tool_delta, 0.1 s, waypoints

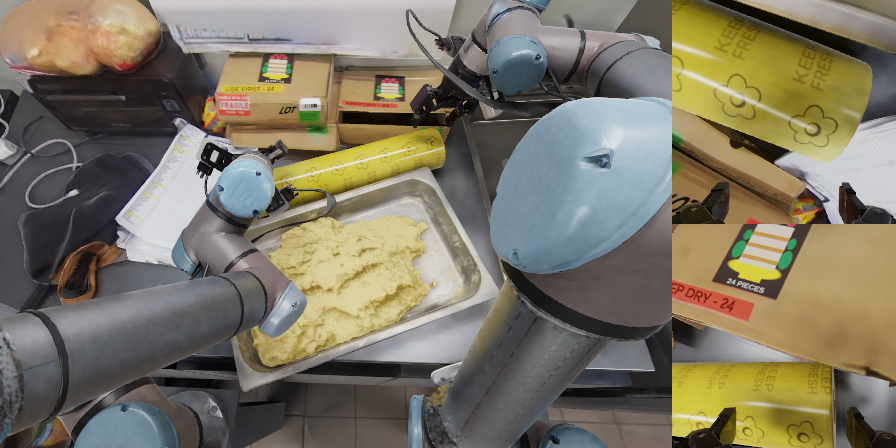R 200 634 557, -29 96 -2, 93 29 23, 87. L -196 636 461, -20 71 68, -83 24 -50, 86. Camera 769, -2 90 44, 100 3 0

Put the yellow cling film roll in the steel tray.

R494501501504496498501 L500500500500500500499
